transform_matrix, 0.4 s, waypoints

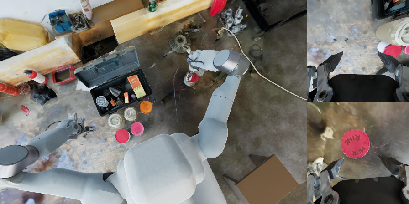R 429 -470 144, 0 0 -100, -69 73 0, 101. L 337 350 236, 0 0 -100, -26 -96 0, 100. Camera 101 -19 1476, 18 -9 -98, -42 -91 0
right matrix: -0.725 -0.688 0.001 0.429 -0.688 0.725 0.002 -0.470 -0.002 0.000 -1.000 0.144; gripper: 0.101
left matrix: 0.965 -0.263 -0.001 0.337 -0.263 -0.965 -0.004 0.350 0.000 0.004 -1.000 0.236; gripper: 0.100

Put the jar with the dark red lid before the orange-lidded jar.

right matrix: -0.711 -0.703 0.002 0.435 -0.703 0.711 0.003 -0.482 -0.004 0.001 -1.000 0.141
left matrix: 0.965 -0.264 0.000 0.337 -0.264 -0.965 -0.003 0.350 0.000 0.003 -1.000 0.236; gripper: 0.101
